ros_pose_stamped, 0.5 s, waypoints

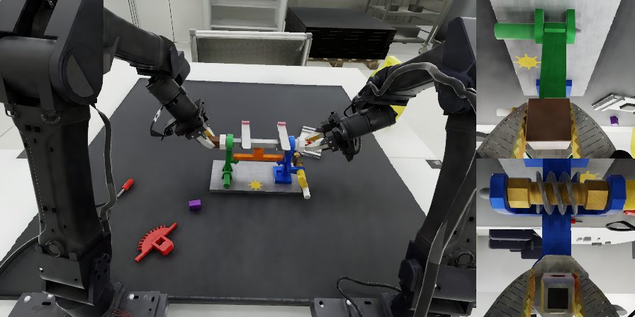R 365 -147 131, 1 86 -51, -100 0 -2, 21. L 358 104 132, 0 -58 -81, 100 2 -2, 22. Camera -155 38 522, 76 -1 -65, 2 -100 4
right_pose: {position: {x: 0.3650, y: -0.1470, z: 0.1310}, orientation: {x: -0.617, y: 0.611, z: 0.346, w: 0.355}}
right_gripper: {position: 0.0209}
left_pose: {position: {x: 0.3583, y: 0.1040, z: 0.1321}, orientation: {x: 0.666, y: 0.680, z: -0.221, w: 0.213}}
left_gripper: {position: 0.0219}

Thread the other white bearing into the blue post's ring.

right_pose: {position: {x: 0.3625, y: -0.1338, z: 0.1301}, orientation: {x: -0.617, y: 0.609, z: 0.352, w: 0.353}}
right_gripper: {position: 0.0244}
left_pose: {position: {x: 0.3592, y: 0.1056, z: 0.1322}, orientation: {x: 0.665, y: 0.681, z: -0.221, w: 0.213}}
left_gripper: {position: 0.0000}
